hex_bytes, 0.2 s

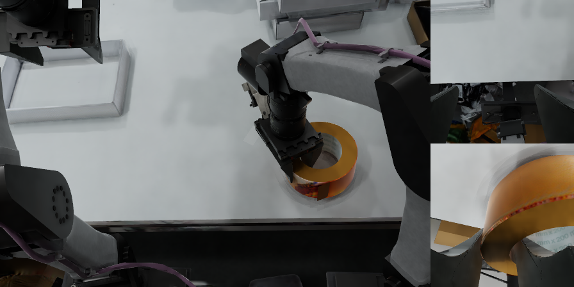R 90 673 336, 5 100 -7, 92 -1 40, 33. L -250 416 410, 2 89 45, 100 0 -3, 87. Camera 721, -8 86 51, 100 9 0

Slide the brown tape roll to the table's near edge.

7AD7648447F8805977FFF800800800800800800000
